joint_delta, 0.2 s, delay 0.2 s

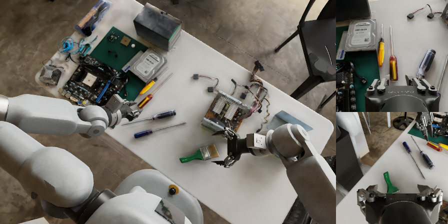R joints 7 47 -63 98 29 -10 -65, 334 -15 152, -34 54 -77, 85 53 0, 95. L joints 15 5 78 -129 -84 5 -29, 322 326 59, 56 -10 -82, -17 -99 1, 38. Camera 139 45 1148, 21 15 -97, 58 -81 0

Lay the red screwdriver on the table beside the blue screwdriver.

R500500500500500500500499 L493494496504475494481501
